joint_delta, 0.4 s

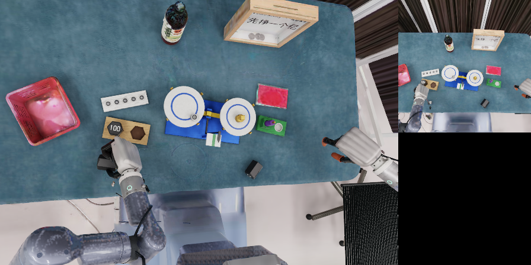R joints 55 -60 -53 -76 -88 91 16, 325 -375 152, -18 19 -97, 72 69 0, 35, tips -14 95 125, -27 130 139, -29 76 89, -43 78 74, -58 79 61. L joints -45 -87 -12 -119 3 86 105, 304 298 49, -28 40 -87, 90 -19 -38, 40, tips 7 91 125, 26 126 144, 23 80 76, 40 82 68, 57 81 60. Camera 350 246 894, 5 -25 -97, -3 -97 25

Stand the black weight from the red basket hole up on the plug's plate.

R500500500500500500500505t500500500i500499500 L512651396472426279445460t500499501i500500500
